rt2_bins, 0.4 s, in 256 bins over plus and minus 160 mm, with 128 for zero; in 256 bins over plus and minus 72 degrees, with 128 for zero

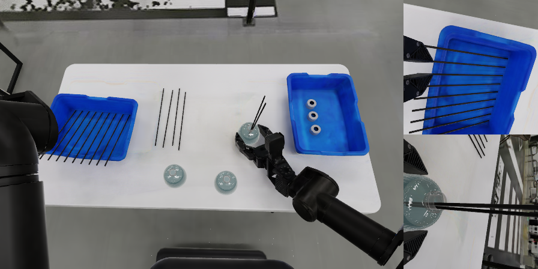R 524 -131 22, 84 35 -41, 38 -92 0, 80. L 390 533 150, 35 -23 -91, 8 -96 27, 17. Camera 151 -1 856, 39 4 -92, 3 -100 -3

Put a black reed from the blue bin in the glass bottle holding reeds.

0 128 128 128 128 128 128 107 128 140 114 132 128 121 213
